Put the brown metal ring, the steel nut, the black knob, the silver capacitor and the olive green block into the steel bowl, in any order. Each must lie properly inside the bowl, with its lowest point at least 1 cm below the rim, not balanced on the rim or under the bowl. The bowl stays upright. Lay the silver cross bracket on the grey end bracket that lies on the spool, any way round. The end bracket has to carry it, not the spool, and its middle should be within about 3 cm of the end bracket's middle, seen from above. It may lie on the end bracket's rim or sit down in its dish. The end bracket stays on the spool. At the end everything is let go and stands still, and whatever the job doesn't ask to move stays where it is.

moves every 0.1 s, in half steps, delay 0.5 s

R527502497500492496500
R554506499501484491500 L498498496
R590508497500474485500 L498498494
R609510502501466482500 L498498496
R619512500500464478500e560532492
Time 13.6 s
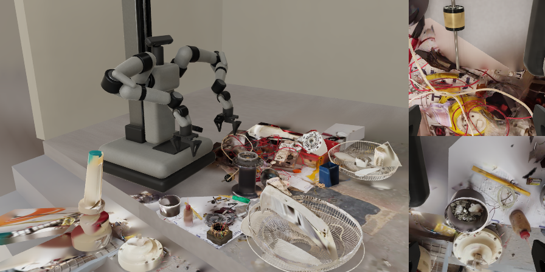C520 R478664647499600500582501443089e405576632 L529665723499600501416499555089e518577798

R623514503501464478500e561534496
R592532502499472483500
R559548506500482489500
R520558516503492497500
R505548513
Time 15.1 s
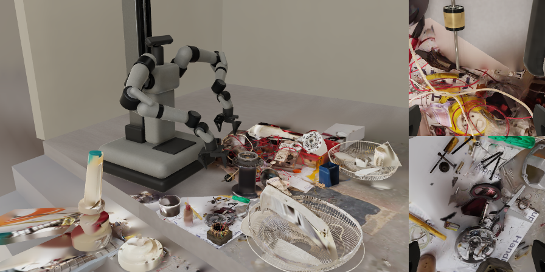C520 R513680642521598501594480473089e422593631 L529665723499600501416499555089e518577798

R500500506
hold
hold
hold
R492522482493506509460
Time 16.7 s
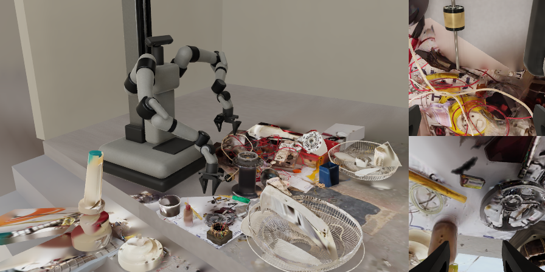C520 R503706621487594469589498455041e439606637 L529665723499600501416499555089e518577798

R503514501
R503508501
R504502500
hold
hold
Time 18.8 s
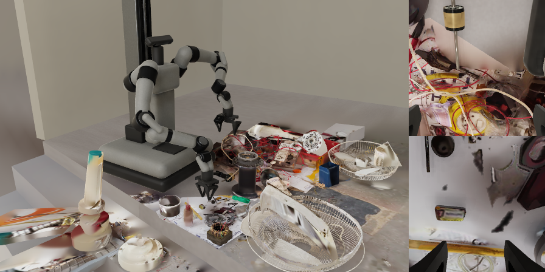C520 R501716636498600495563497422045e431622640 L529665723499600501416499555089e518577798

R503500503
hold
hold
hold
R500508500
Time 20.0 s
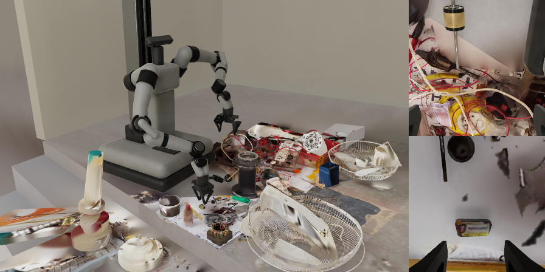C520 R497723639499600500556500417045e427627642 L529665723499600501416499555089e518577798

R498504501499500498460
R500502500499500498460
R498502501500500500467
R500500500500500500467
R500500500500500500467
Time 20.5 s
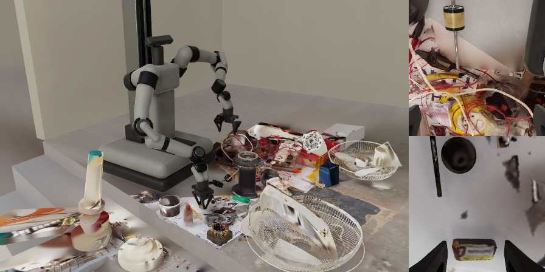C520 R497730640499600500556501417045e429631645 L529665723499600501416499555089e518577798

R496480500
R495462498
R482440493
R465428489
R460434487
R461446486
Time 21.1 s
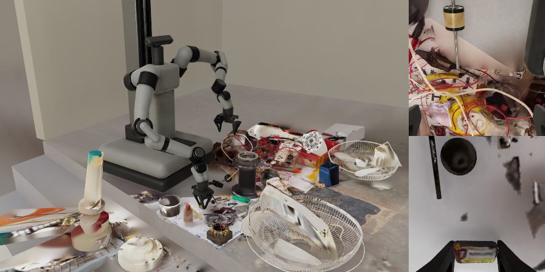C520 R497730640500600500556500417033e428630645 L529665723499600501416499555089e518577798

R473472492
R484492498
R490502502
R491502504
R491502504
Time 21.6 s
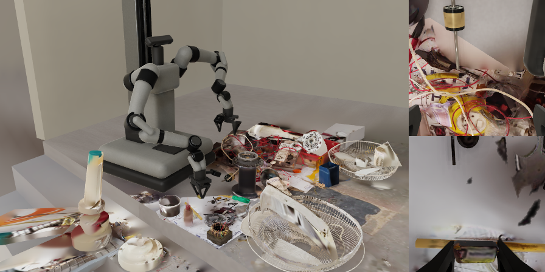C520 R494715639502600499556498417033e422623639 L529665723499600501416499555089e518577798

R490502502
R494500500
hold
hold
hold
hold
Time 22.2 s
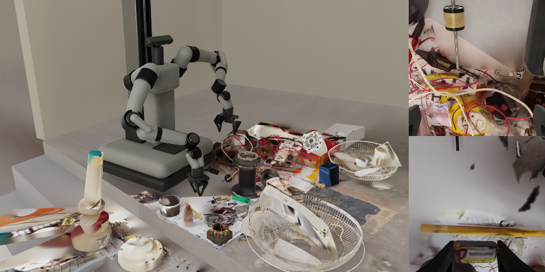C520 R492712638501600499556499417033e420620637 L529665723499600501416499555089e518577798

R479492496500496500490
R459486491500492500490
R431480479500488500490
R412476476500484500490
R394474471498482501490
R387474469498482501490
R403510471498486501490
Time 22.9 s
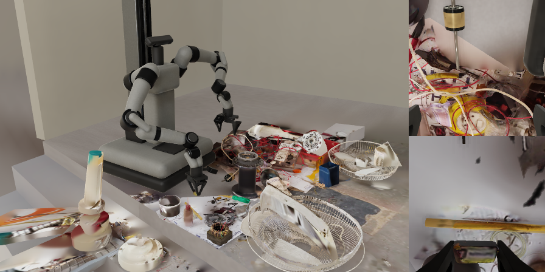C520 R489711638500600500557500418033e417618636 L529665723499600501416499555089e518577798

R423546476496488502490
R458574494498492501490
R486578502
R506564504
R516546506
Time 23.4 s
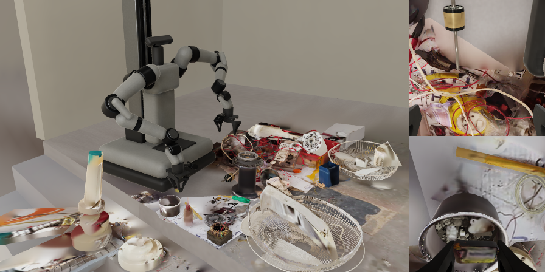C520 R469705634500600501568500427033e402602632 L529665723499600501416499555089e518577798

R516522502500500496514
R513506499500500496509
R510500498498498496508
R510502498
R508502499
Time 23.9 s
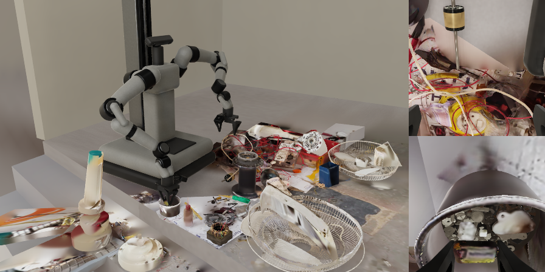C520 R456720631497600500571502430033e399606634 L529665723499600501416499555089e518577798

R509502501
R507502501
R503502501
hold
hold
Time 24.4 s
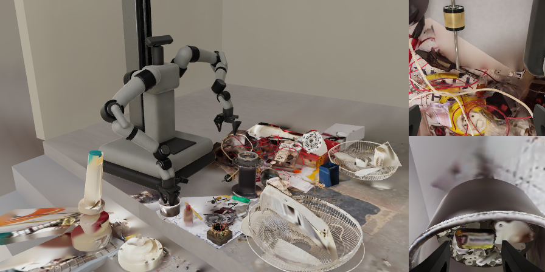C520 R458722631498600500571501430041e400609635 L529665723499600501416499555089e518577798

hold
R501476497
R502452499
R506418498
R500400496499500503500
R541426511501486502484
R581458522499476503484
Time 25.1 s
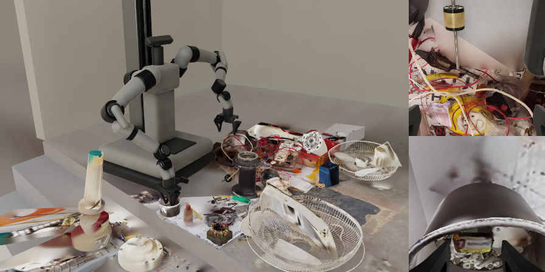C520 R459722632499600500572500431041e400608634 L529665723499600501416499555089e518577798

R611490542501470502491
R619506552503470501500
R621510545502470499500
R622510548504468498500
R621510549502466499500
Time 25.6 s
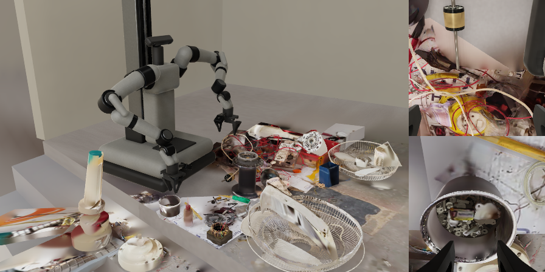C520 R466705632500600499577499436029e400599633 L529665723499600501416499555089e518577798

R615512547503468501500
R581530537503478501500
R549548525502488499500
R518552512
R501546508
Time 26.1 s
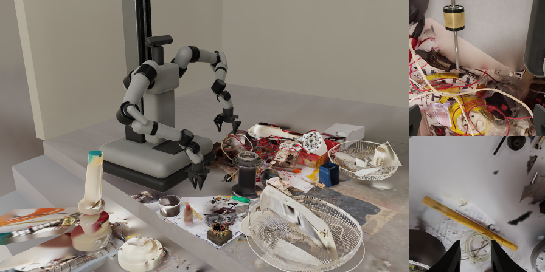C520 R495707642500600499591499458024e418612634 L529665723499600501416499555089e518577798

R500530506
R504520505
R503512503
R501508502
R503504501
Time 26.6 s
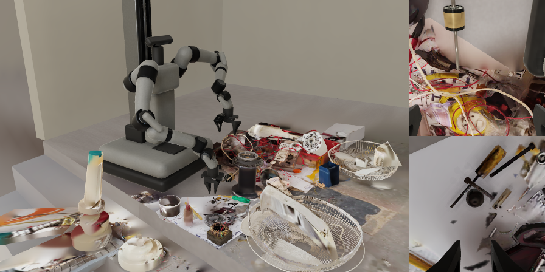C520 R509716647500600500596500471024e432620640 L529665723499600501416499555089e518577798

hold
hold
hold
hold
R500510500
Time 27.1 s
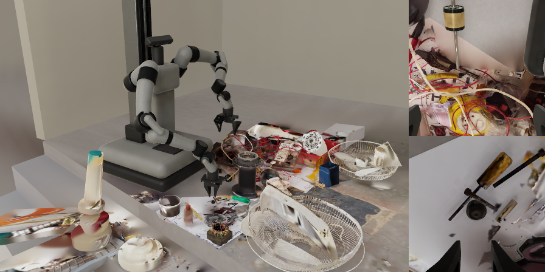C520 R509721648500600500596500471024e433623642 L529665723499600501416499555089e518577798

R500522500
R498534501
R498538505
R500530506
R500524504
R502514504
R502508506
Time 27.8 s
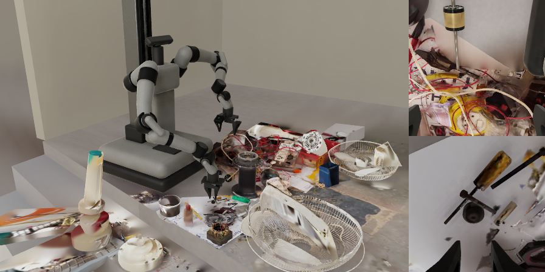C520 R509724647500600500596500471024e434624643 L529665723499600501416499555089e518577798

R504504509
R505502511
R502500510
R499502509
R500502504499500503476
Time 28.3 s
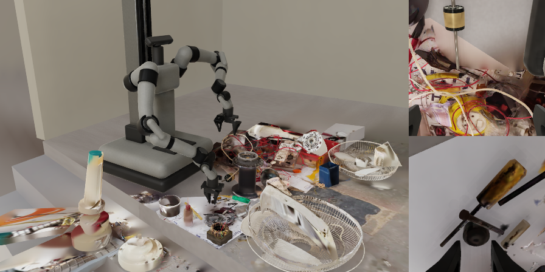C520 R509730648500600500596500471024e436628645 L529665723499600501416499555089e518577798

R497502503499500503476
R497500503499500503482
R494500500499500503482
R494502500501500502482
R491484493
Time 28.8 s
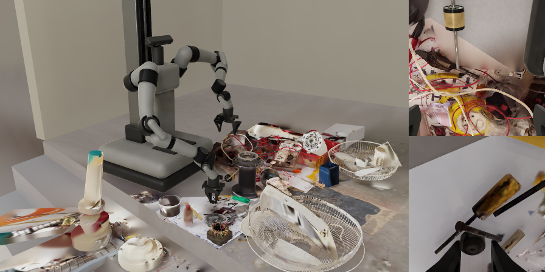C520 R510730650501600500596500472021e436628646 L529665723499600501416499555089e518577798

R489464489
R480442483
R472428479
R469434483
R471444482
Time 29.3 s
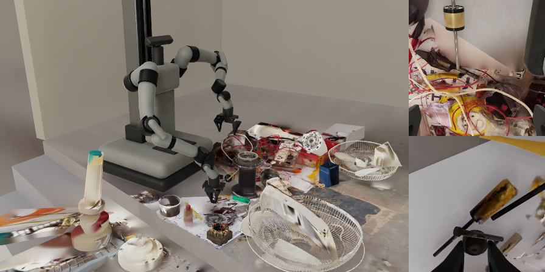C520 R511730650500600500596500472019e436628646 L529665723499600501416499555089e518577798

R479470487
R490490491
R497500497
R495500498
R496500500
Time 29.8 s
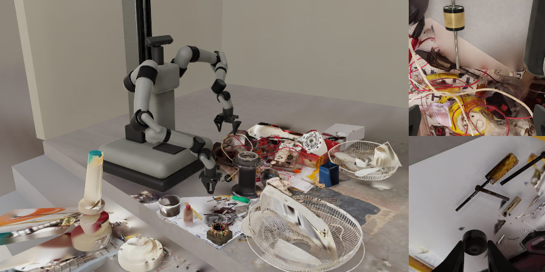C520 R506715649501600501596499473019e430620639 L529665723499600501416499555089e518577798

R495500498
hold
hold
hold
hold
hold
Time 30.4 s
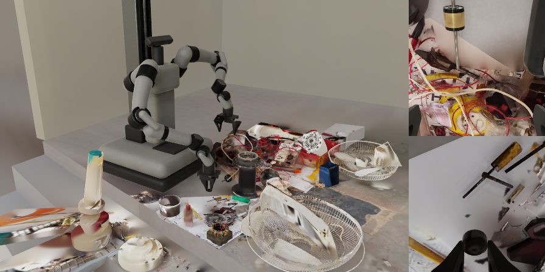C520 R505713648500600500596500472019e428617637 L529665723499600501416499555089e518577798

hold
R476494489500504500490
R451490482500508500490
R419486463497512499490
R403482454497512499490
R388480450498514501490
R384478447498516501490
R383478449498516501490
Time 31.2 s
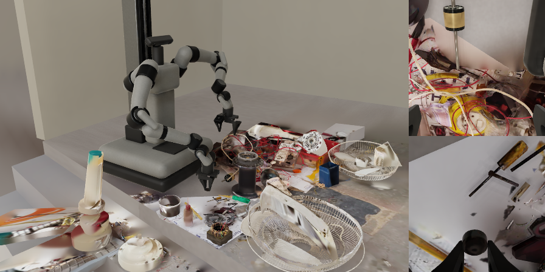C520 R502712648500600501596500471019e425615636 L529665723499600501416499555089e518577798

R381478450498516501490
R398510458498512501490
R413542463497510499490
R450572484502506499490
R481582497
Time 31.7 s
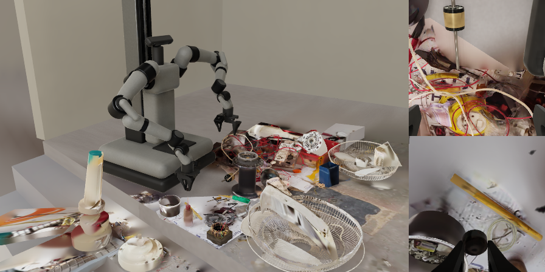C520 R477706637500600500591500459019e408602632 L529665723499600501416499555089e518577798

R507568501
R518550512
R515526505500498496514
R513508499498498496508
R513500499498498496506
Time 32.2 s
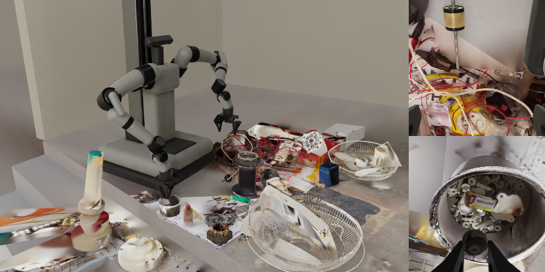C520 R454714628498600499587502451019e398596633 L529665723499600501416499555089e518577798

R513500499
R513500499
R513500499
R507500497
R504500498
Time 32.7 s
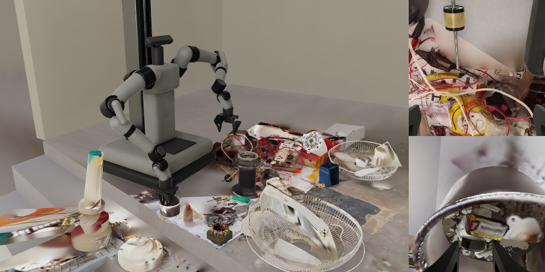C520 R454722630498600501587502451026e400603633 L529665723499600501416499555089e518577798

hold
hold
hold
R500474500
R500448500
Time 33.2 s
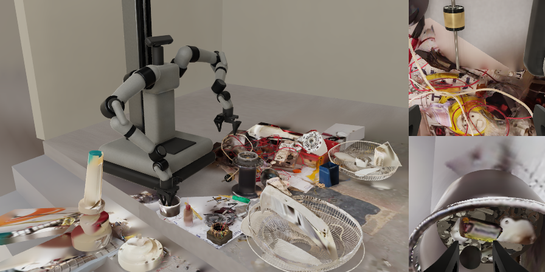C520 R456722630499600500587501451026e401603633 L529665723499600501416499555089e518577798

R508412499498498501500
R506396498497496503500
R549426512499478503493
R581466522499464503494
R613496546503454501500
R625506556504450500500
R629508548502450499500
